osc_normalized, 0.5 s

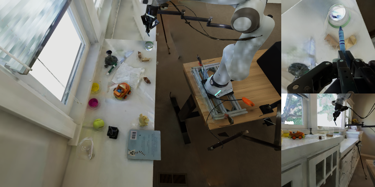R 478 -354 187, 20 20 -96, -69 72 0, 9. Camera 701 471 914, -9 -44 -89, -98 20 0

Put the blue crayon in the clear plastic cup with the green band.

[-0.012, -0.004, -0.297, 0.070, -0.069, 0.003, 1.00]
